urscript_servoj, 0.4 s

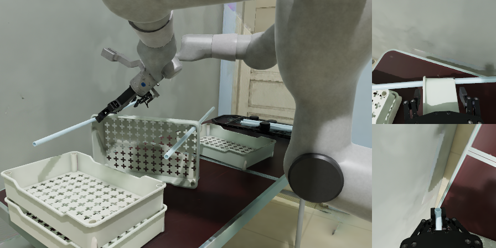R joints 57 24 -43 -52 138 -5 -63, 668 -242 182, 49 8 -87, -85 -14 -50, 9. L joints -84 -1 116 -68 -134 -12 64, 599 -6 194, 75 13 -64, 17 -99 -1, 70. Camera -20 687 411, 43 -86 -26, -89 -45 0
servoj([0.9939, 0.4220, -0.7532, -0.9041, 2.4062, -0.0938, -1.0978]) # right
rq_move(222) # right
servoj([-1.4595, -0.0167, 2.0239, -1.1840, -2.3316, -0.2166, 1.1140]) # left
rq_move(2) # left

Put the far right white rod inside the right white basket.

rq_move(255) # right
servoj([-1.4511, -0.0240, 2.0301, -1.1689, -2.3308, -0.2189, 1.1089]) # left
rq_move(15) # left
